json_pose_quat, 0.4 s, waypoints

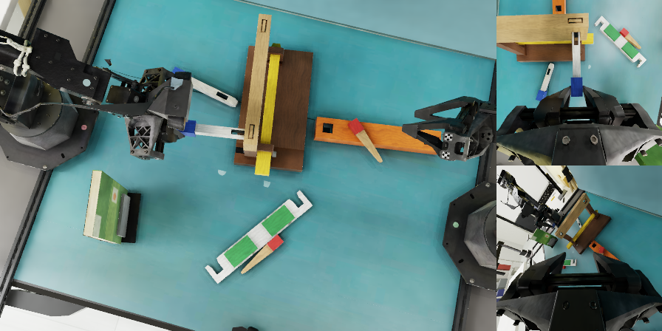R 118 -221 212, 10 89 -45, 71 -38 -59, 62. L 27 166 138, 10 -49 -87, -99 -14 -4, 24. Camera -206 -21 979, 23 6 -97, 26 -97 0
{"right": {"position": [0.118, -0.221, 0.212], "rotation": [0.466, -0.793, -0.306, -0.245], "gripper": 0.062}, "left": {"position": [0.027, 0.166, 0.138], "rotation": [0.154, 0.726, -0.637, 0.207], "gripper": 0.024}}

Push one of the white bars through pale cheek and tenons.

{"right": {"rotation": [0.465, -0.792, -0.310, -0.245], "gripper": 0.063}, "left": {"position": [0.030, 0.153, 0.139], "rotation": [0.157, 0.727, -0.637, 0.204], "gripper": 0.000}}
